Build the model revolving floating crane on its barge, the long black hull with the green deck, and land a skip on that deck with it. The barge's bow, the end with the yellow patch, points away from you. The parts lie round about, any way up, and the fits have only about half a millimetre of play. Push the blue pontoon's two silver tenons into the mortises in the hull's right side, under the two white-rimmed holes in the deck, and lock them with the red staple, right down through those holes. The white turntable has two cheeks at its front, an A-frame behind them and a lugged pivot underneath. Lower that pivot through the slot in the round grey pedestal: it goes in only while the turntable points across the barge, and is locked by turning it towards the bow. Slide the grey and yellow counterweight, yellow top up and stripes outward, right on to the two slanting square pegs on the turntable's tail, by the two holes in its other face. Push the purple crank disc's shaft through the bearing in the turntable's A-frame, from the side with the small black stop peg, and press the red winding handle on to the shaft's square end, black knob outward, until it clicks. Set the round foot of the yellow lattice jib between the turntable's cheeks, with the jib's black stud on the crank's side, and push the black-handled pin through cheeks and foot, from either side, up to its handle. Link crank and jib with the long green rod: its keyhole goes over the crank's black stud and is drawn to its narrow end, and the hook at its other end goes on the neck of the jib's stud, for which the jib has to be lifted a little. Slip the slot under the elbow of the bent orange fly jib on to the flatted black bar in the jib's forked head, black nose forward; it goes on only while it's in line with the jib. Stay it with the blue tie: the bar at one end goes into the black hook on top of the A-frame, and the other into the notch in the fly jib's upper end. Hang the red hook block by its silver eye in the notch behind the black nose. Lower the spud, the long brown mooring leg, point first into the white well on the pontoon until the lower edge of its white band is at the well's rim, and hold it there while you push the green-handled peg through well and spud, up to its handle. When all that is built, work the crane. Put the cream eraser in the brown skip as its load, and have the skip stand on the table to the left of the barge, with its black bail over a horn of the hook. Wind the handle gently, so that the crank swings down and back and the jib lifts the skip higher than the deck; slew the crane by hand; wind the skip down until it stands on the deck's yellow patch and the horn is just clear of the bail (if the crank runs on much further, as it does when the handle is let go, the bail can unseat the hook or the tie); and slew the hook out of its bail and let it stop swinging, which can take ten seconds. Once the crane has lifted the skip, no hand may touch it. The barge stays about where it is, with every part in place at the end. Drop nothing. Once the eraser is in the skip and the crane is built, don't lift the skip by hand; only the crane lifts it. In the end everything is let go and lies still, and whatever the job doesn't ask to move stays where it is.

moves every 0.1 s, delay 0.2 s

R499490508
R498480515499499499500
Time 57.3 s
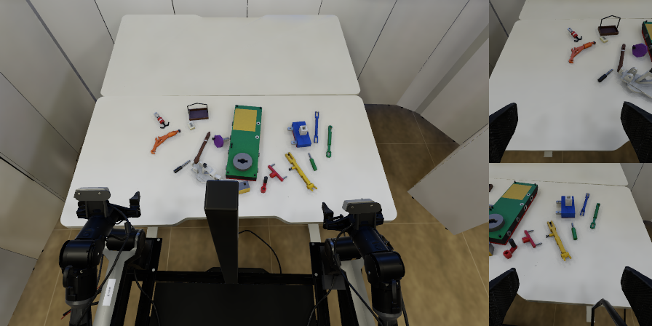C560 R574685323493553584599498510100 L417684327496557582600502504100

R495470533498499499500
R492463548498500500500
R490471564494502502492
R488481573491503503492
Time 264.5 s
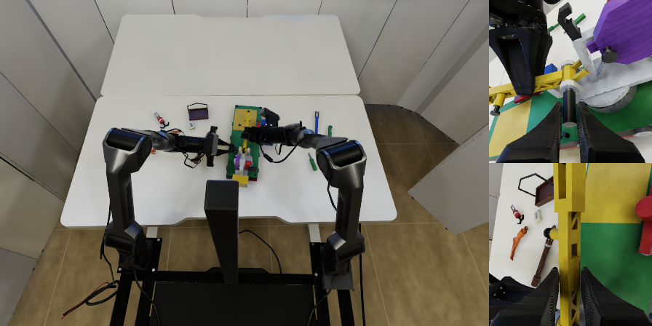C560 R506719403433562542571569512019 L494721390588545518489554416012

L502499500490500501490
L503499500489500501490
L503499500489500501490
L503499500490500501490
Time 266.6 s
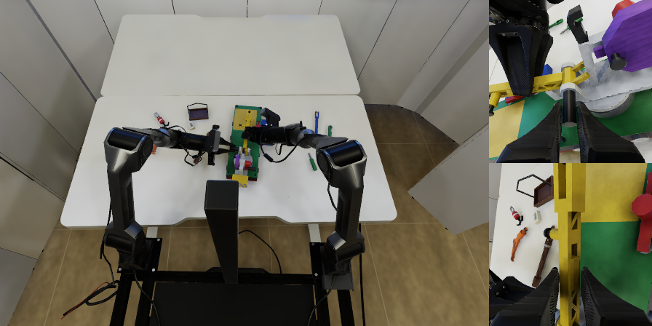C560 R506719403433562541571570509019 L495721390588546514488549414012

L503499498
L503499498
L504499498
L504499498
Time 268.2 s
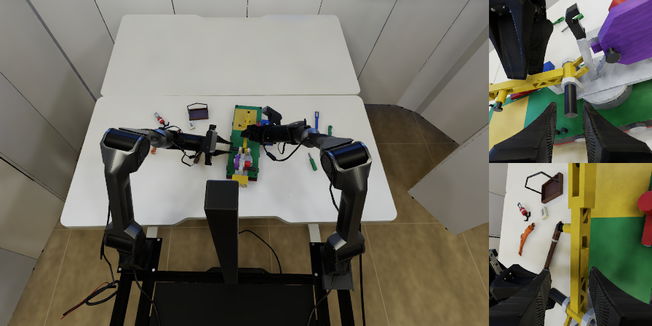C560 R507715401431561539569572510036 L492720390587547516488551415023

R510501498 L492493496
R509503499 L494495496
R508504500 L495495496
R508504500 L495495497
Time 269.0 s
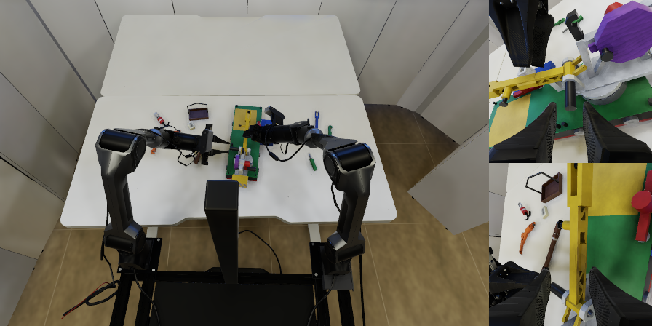C560 R509714400431561538569572510036 L490718389587546516489551415024

R504502502
R503501502
R501501501
hold
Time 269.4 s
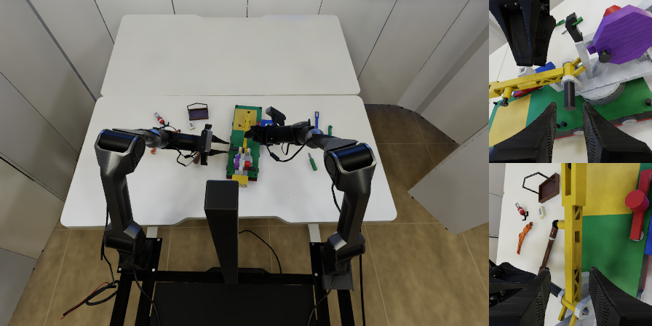C560 R510714400432562539570571509036 L489718389588546516489551414024

hold
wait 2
R509499501500499498500 L499492497498496499500
R519499502499497496500 L498485494497492499500
R540503500496496491500 L493476486493487497500
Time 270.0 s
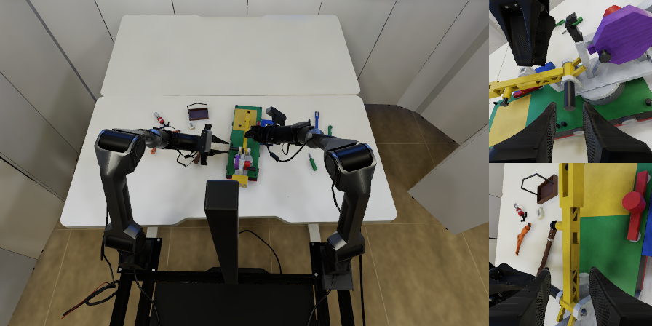C560 R511715400432562540570571509036 L489718389588546516489550414024

R553505497494495489500 L487472483491482497500
R564508493491494485500 L482470473487477495528
R570512491489494483500 L479468466484474494528
R573513491486496481500 L478470463482472491540
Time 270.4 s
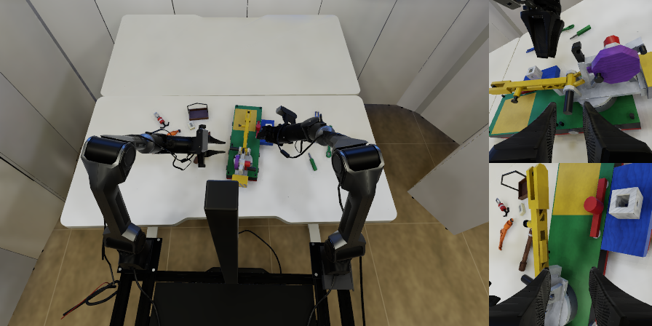C560 R527717400439572533578562508036 L485708382586544527506543410037

R575515491484499480500 L479472462481472488531
R576513494483502479500 L481478468482472486536
R577515496483505479500 L483481474484473485522
R578515499483508478500 L484488483487476486509
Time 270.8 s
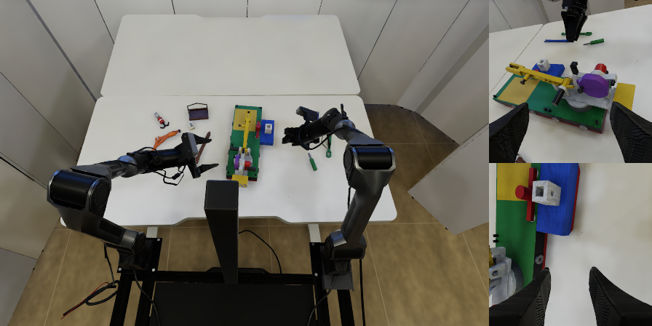C560 R549720397454586522588547504036 L478698370580542542534526409084

R579513500484510478500 L485492489489479487500
R575512501486511479500 L487498493491483490500
R571512502488512480500 L489502494492487493500
R550519501491509486500 L493503497495492496500
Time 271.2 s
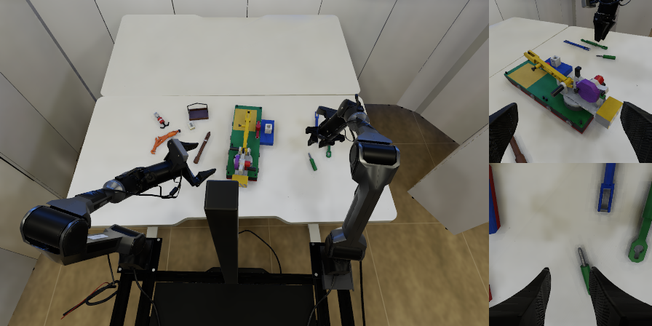C560 R574722397477597510597524491036 L473693363574537556558506419099

R531526501494506491500 L497502499497496499500
R514521500496503496500
R505513501498501498500
R502507502
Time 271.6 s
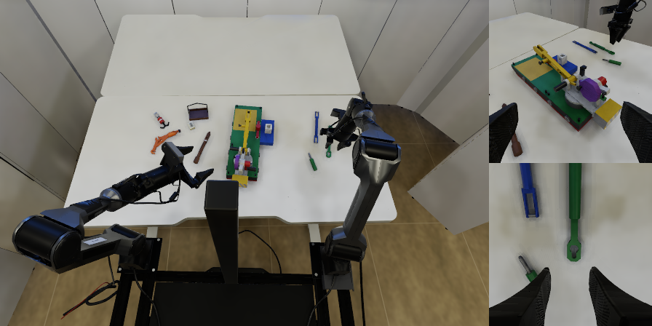C560 R590727397492600502598508481036 L471693362571536561565500424099

R502505502
R501505502
R501505501
R501504501
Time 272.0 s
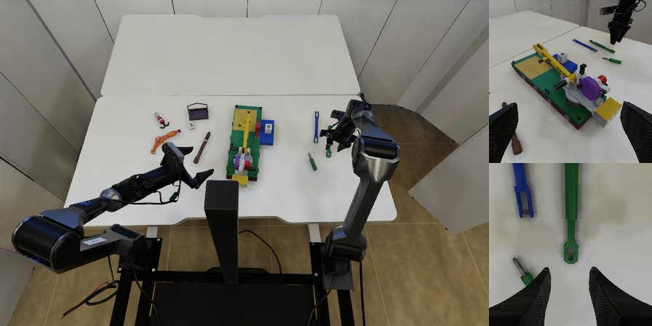C560 R590729397493600501598507481036 L471693362570537561565499424099

R501502501
hold
hold
hold
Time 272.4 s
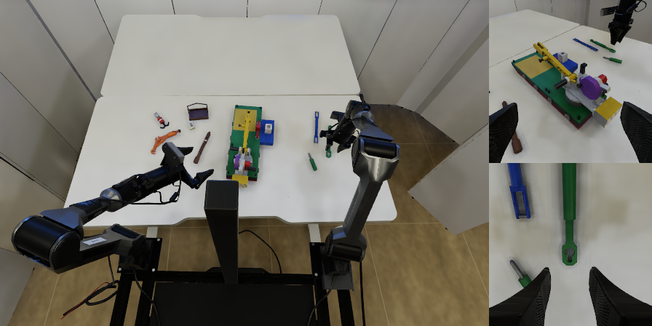C560 R591730397493600501598507480036 L471694362570538561566499425099

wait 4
R498509501
R497516501
R497517500
R497517498
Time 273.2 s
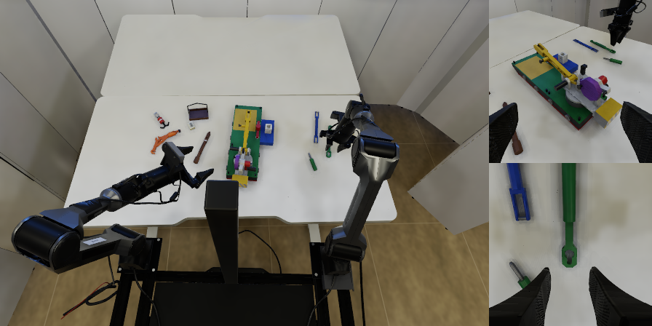C560 R591731398493600501598507480036 L471693362570537561566500425099

R497516496
R497515496498500501500
R496514496
R496512496
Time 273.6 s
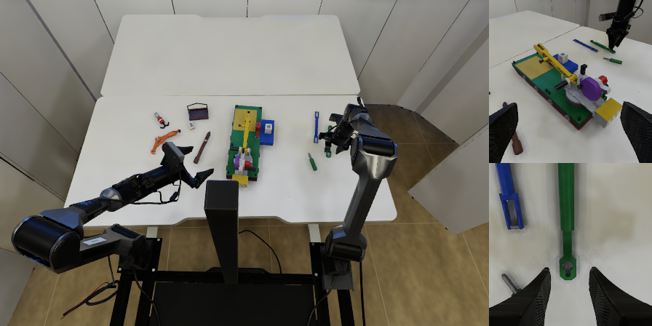C560 R591736398494600502598506480036 L471693362570537561566500425099

R496511496
R496511496
R495511496
R495508496
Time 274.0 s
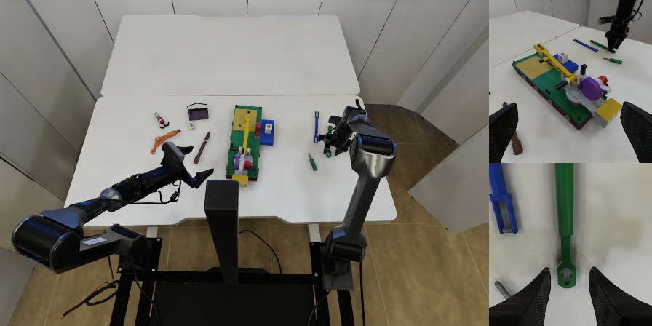C560 R591739399494600502598506480036 L471693362570537561566500425099

R495505496
R496504495498500501473
R496503495498500501473
R496503495498500501486
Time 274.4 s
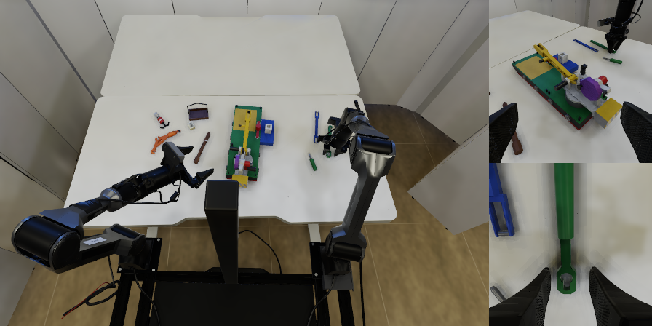C560 R591740399494600502598506480029 L471693362570537561566500425099

R496503496498500501491
R497503496498500500491
R497502496498499500491
R497502496
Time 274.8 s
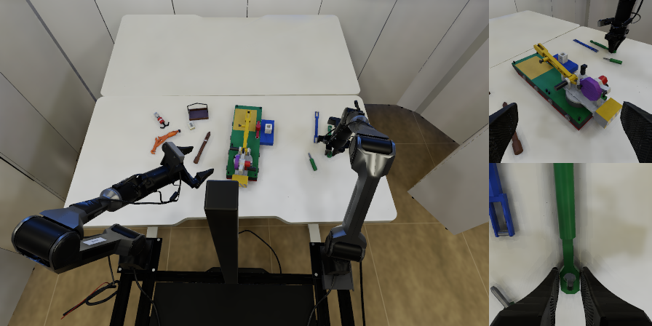C560 R591740399494600502598506479019 L471693362570537561566500425099

R498502497
R498502498
R499502498
R499502498
R499502498
R499502498
R499501498
R499488499 L494498511499495500500
R498475500500500501490 L489495522499490500500
R480464501502498506490 L482494534496483499500
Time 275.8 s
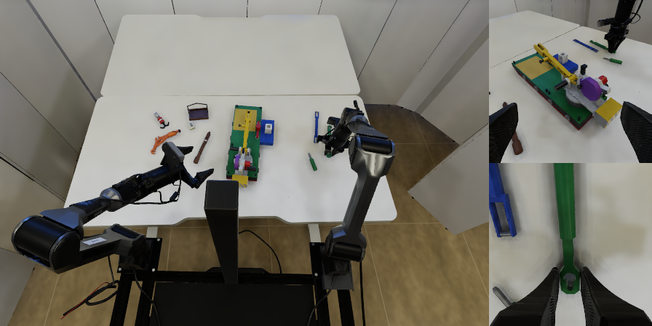C560 R590740399494600501598506479019 L471693362570537561566500425099

R465453505505497511490 L477496541493478499500
R448448513510495517490 L473496547489473497492
R438447515512494521490 L472496550485470495492
R433448518514494523490 L476492553481470491480
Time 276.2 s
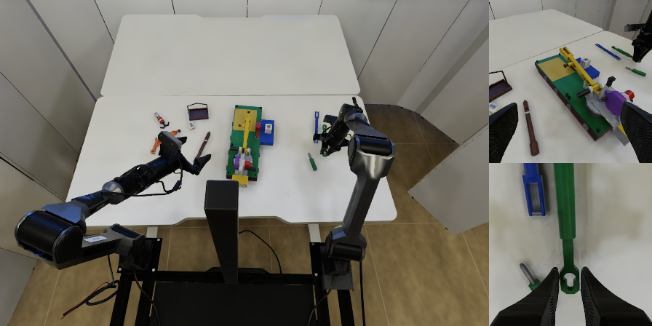C560 R582734397487599499598513482019 L466690374558539572579495439097

R432447519515494524490 L480487554479471488483
R432446520516495525490 L488481552480477486476
R456457516512497517490 L495484537485487488483
R457456516513497517490 L500479540484492485492
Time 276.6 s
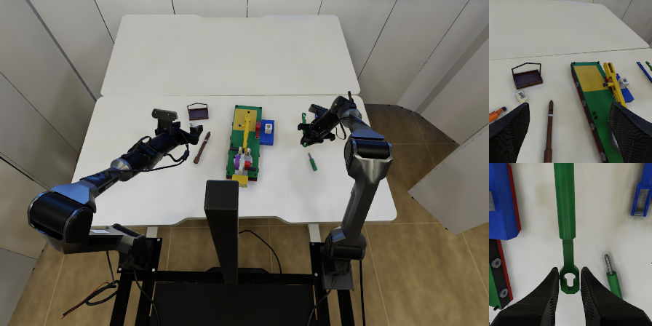C560 R560722400462592507592538492019 L460686392537549579593477471072

R451451518515497519490 L509471546485503482483
R441442521517496523490 L517461552485511477484
R436436522519496525490 L524460542491522476481
R436433522520496525490 L527464530495528476488
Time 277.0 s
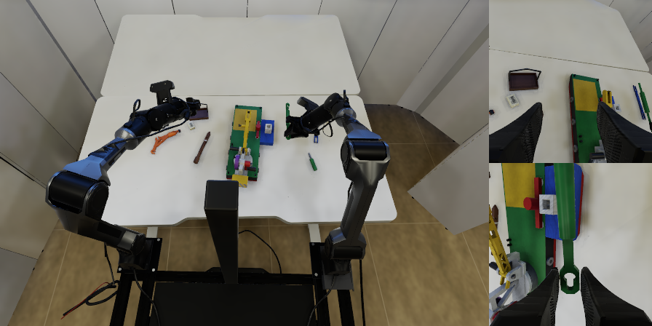C560 R543714403444582513582557500019 L461677408540556572588455486048

R438432521520497525490 L526471516501530477494
R438431520521498525490 L525473508504530477500
R438431517521498524490 L523478503506525479500
R439433514520498524490 L522481501507521481500
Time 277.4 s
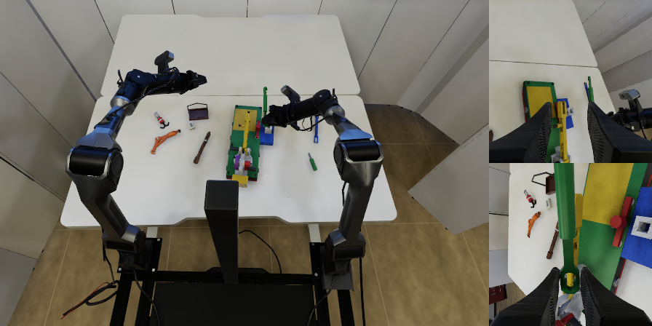C560 R520699407423562519564575514019 L470665419572545554566431469033

R442437510519497523490 L525491504505514488500
R445442506517497522490 L529498508504508494500
R457452503514499518490 L521501506502504498500
R467459502512500516490 L512501502
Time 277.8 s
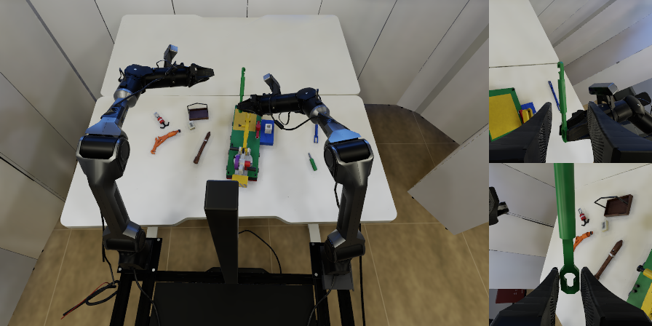C560 R499684409410537524543585530019 L478661422588527539544422455033

R484469505509501510490 L503499501
R496476508507502506490
R503480510506503504490
R504481510505503503490
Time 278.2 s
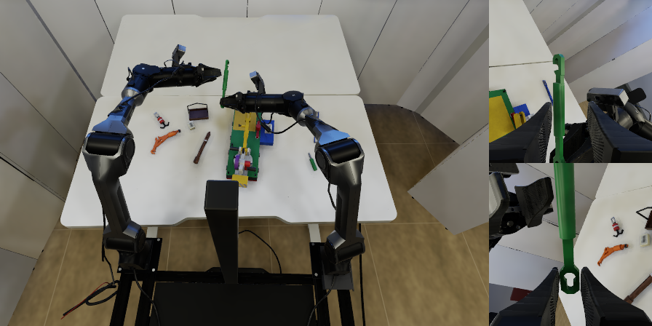C560 R486677408405523523531587538019 L482661422589526537542422453033

R505481509505503503490
R505482508505502502490
R505484507504502502490
R504488505503502501490
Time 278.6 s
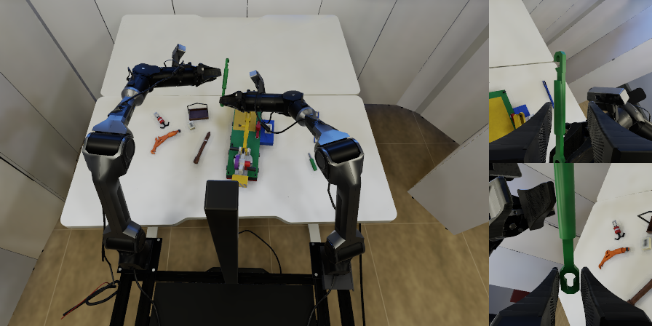C560 R486676409405521524530587539019 L482661422589526537542422453033

R503492502
R501494500
R500495499
R500496499
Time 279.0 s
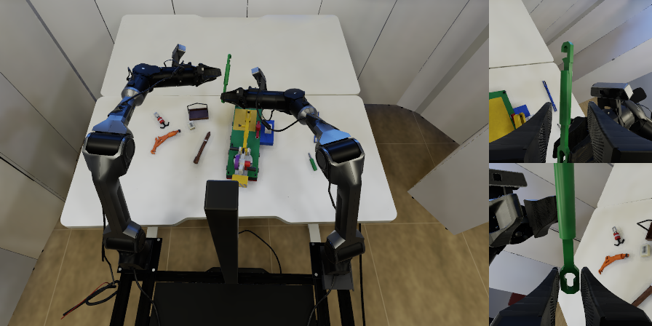C560 R487674410406520527530586541019 L482661422589526537542422453033

R500498500
hold
hold
hold
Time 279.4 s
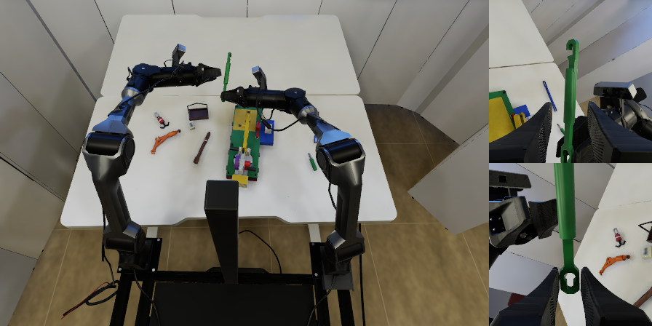C560 R487673410406520527530586542019 L482661422589526537542422453033

hold
L507502503501501500500
L512504505501502501500
L514504505501503501500
L516504502500504501500
L514504501500503502500
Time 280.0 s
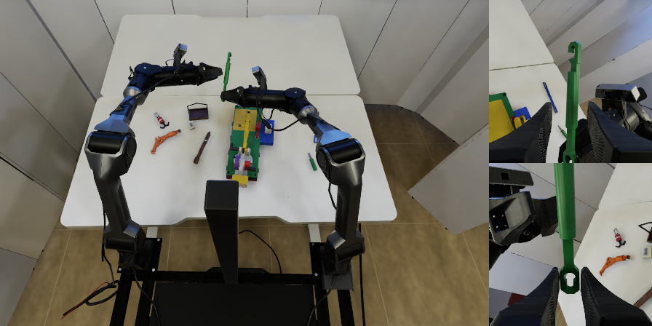C560 R487673410406520527530586542019 L484662424590525536541423451033

L513505501500503502500
L512505500500503502500
L509504499
L508504499
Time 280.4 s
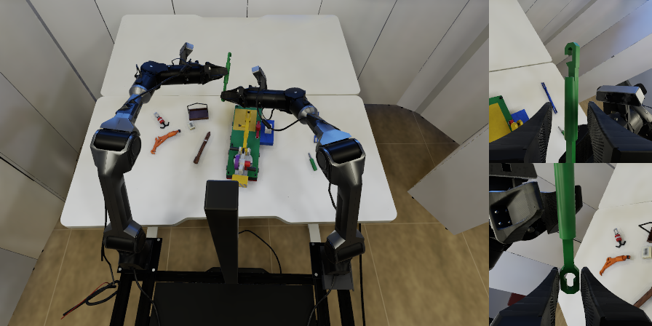C560 R487673410406519527530586542019 L488662425590525534541424449033

L509503500499502501500
L509503500
L508503498
L505503498
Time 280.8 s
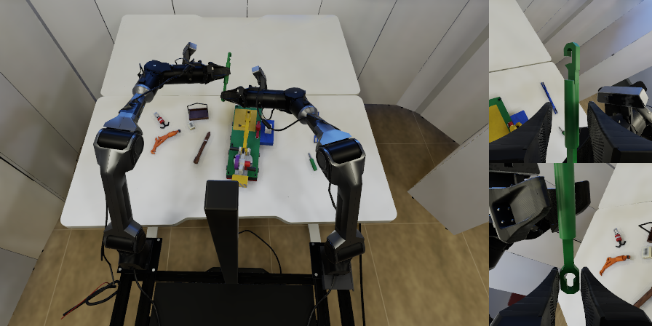C560 R487673410406519527530586542019 L490663426591526533540425448033

L504502497499501501474
L503502497499501501474
L503502497499501501488
L502502498499501501493
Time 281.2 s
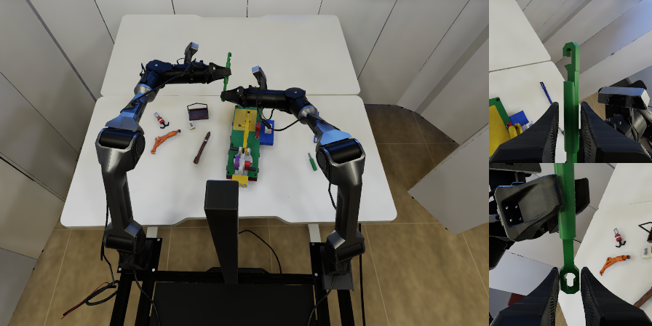C560 R487673410406520527530586541019 L491663426591526533540424448016

L502502498499501501493
L502502498499501501493
L502502499
L501502499
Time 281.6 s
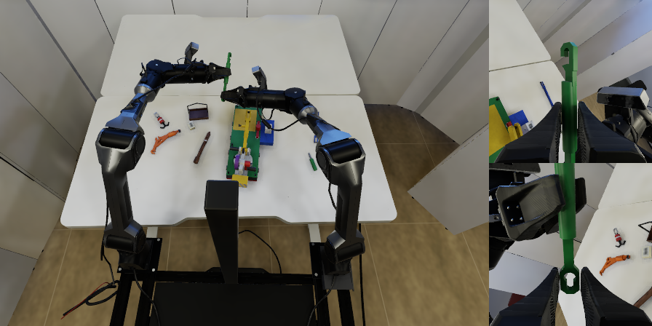C560 R487673410406520527530586541019 L491663426591526533540424449013

L501501499
L501501499
L501501499
L501501499
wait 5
R500500500500500500514
R500500500500500500513
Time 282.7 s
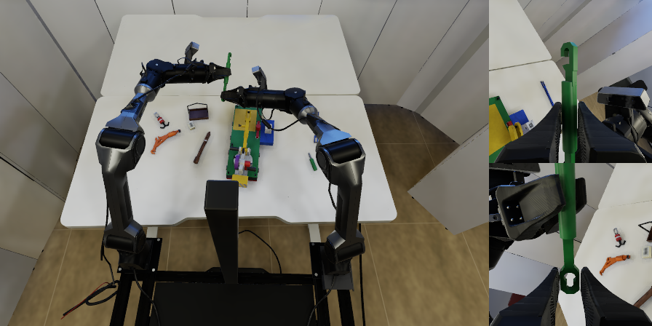C560 R487673410406520527530586541019 L491663426591527532541424449013

R506499499500500500509
R512498498 L498497500
R514498497 L497496501
R513500495 L497496501
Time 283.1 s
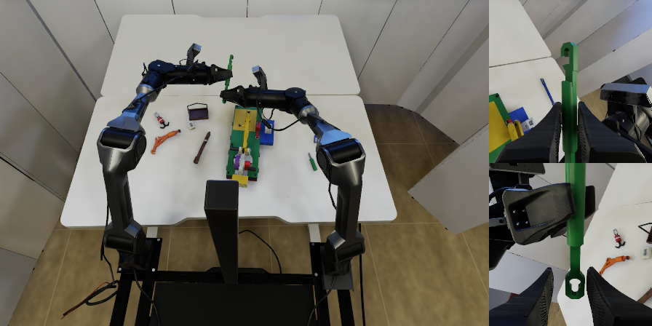C560 R488672411406519527530586542030 L492665426591528531541424449013

R511502494 L497497501
R509504494 L497497501
R509504494 L498497501
R509504494 L498497501
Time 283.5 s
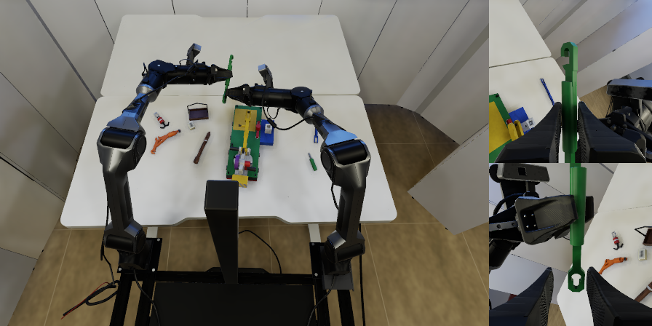C560 R493670410406519529530585543031 L492665426591528531541424449013

R508504494 L499497500
R506504495 L499497500
R503505495 L499498500
R501505495 L499498501
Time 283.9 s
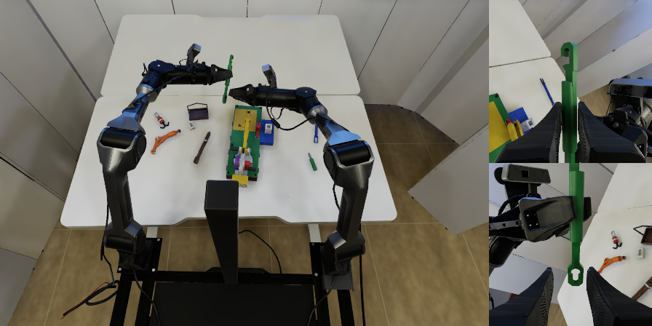C560 R495670410406518529530585543031 L492665425591527531540424449013

R500506495
R501506496
R501506496
R500505497
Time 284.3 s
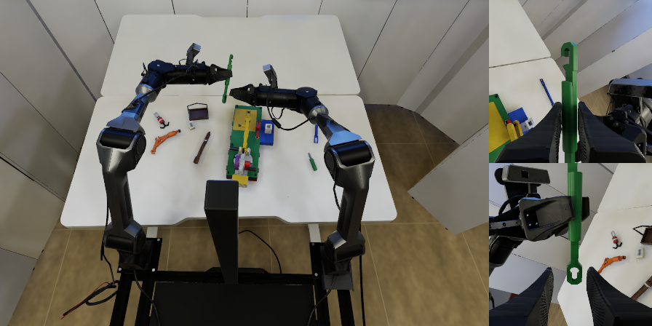C560 R495670409406518528530585543031 L492664425591527531540424449013

R500503498
hold
hold
hold
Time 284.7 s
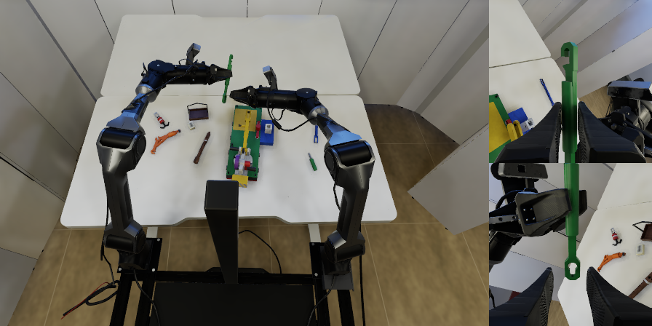C560 R495671409406519527530586542031 L492664425591527531540424449013

hold
R501501501503499497500 L500500500
R502502502507498495500
R503506504513496491500
R503508505518494488500
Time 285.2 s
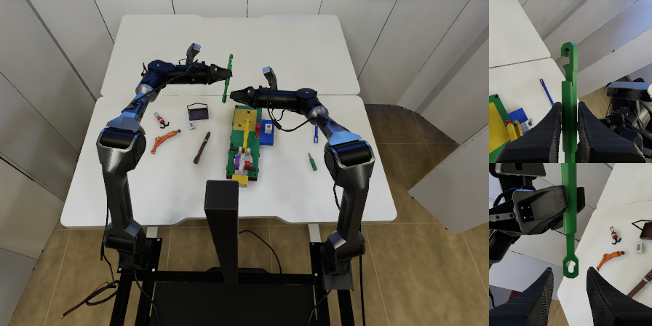C560 R495672408406521527531585542031 L492664426591527531540424448013

R505516507522491484511
R506524508524489482511
R511531511526487480524
R515535513528486479519
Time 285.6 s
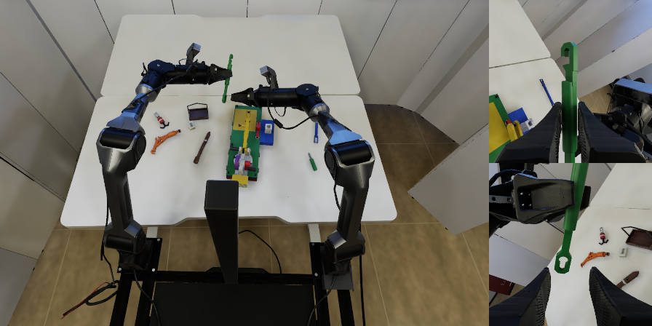C560 R497674409407529524538571560038 L492664426591527531540424448013

R520537516529485479528
R523539518529485479520
R527542521528485479528 L502506497496500501490
R531544523527485478519 L504512495492500502490
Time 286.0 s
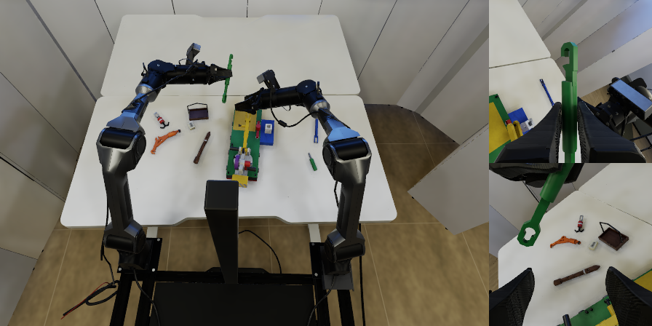C560 R502684412412544520539541583073 L492664426591527531540424448013

R533546524526485478512 L506522489486501504490
R534547524525485478500 L506530484482501507490
R530545522522486481500 L509541477477501510490
R526542520519488483500 L511549471473502512490
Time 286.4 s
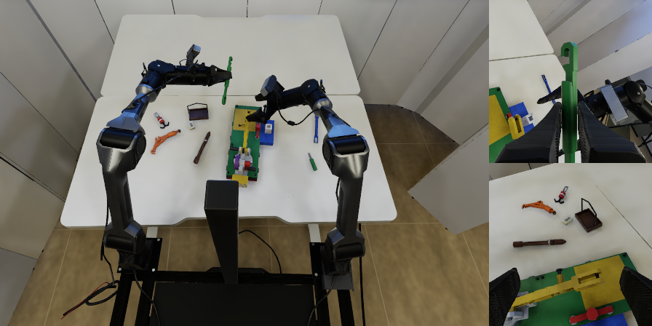C560 R512697418421559519529507596098 L492667425590532530543421456013

R520534517515491486500 L513554467470502514490
R516529515513494489500 L513557466469501516490
R510518513509497493500 L515558468469500517490
R505510510505499497500 L516560471469498517490
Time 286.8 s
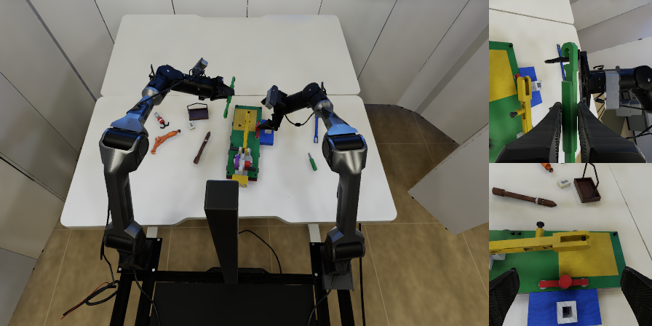C560 R520709421430569519513486598099 L494680417585550519553418478013

R502507507 L515557476473497515490
R501505506 L515551480477497513490
R501504507 L511543484485498509490
R501504507 L508538486491499506490
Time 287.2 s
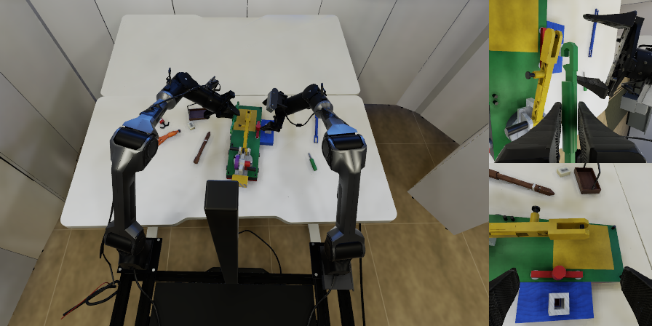C560 R522712422432571520510482598099 L498697408574567503567426505013

R501503505 L504527490495500503490
R501502504 L502519495498500502490
R500500502 L502512498
L502510498
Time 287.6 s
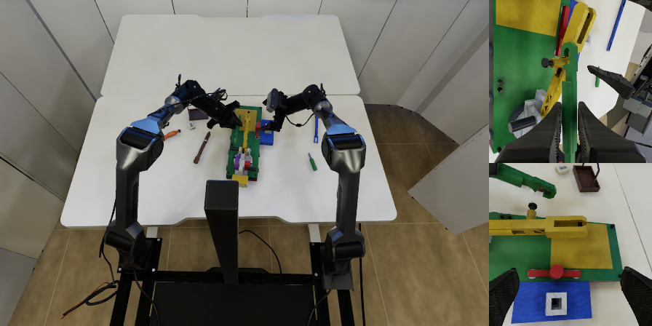C560 R522713423432571521510481598099 L500706404570571498571431514013

L503509498
L503508497
L503507497
L502506498
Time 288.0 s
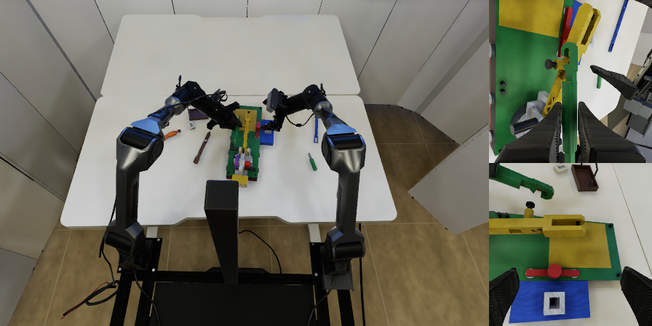C560 R522713423433571521510480597099 L500707404570572498571431514013

L501504499
hold
hold
hold
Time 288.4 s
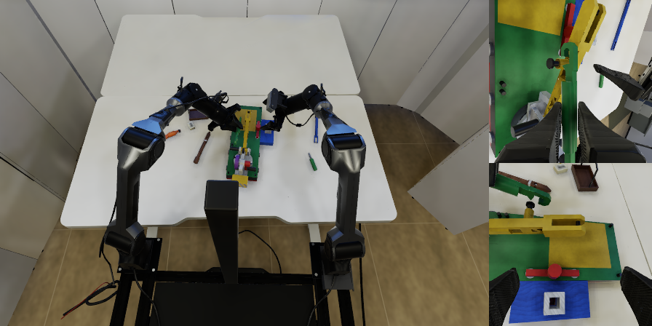C560 R522713423433571521510480597099 L500708404569572497572432513013

hold
L500501498499501500490
L501503497
L500504497
L500504497
L500503498
L500502499
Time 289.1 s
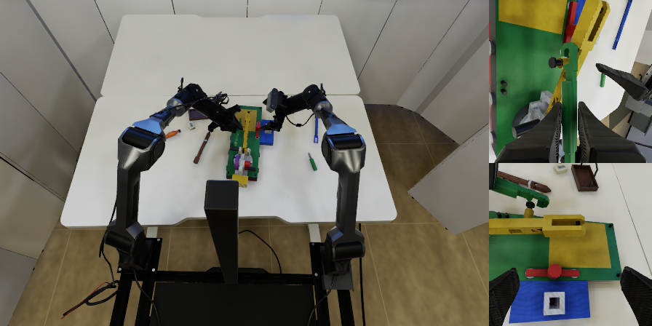C560 R522713423433571521510480597099 L500709403569572496572432513013

hold
hold
hold
hold
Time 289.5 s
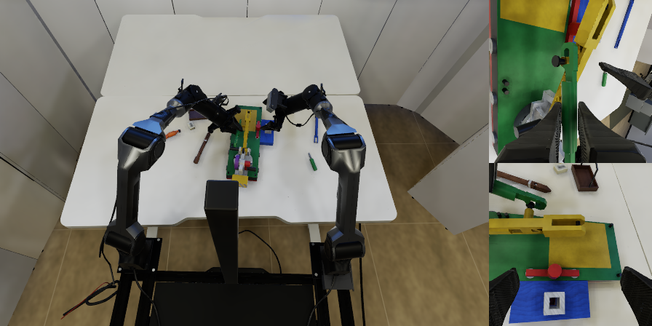C560 R522713423433571521510480597099 L500710402569572496572432513013

L500501500
L500502499
L500503499
L500503499
L501503499
L501503499
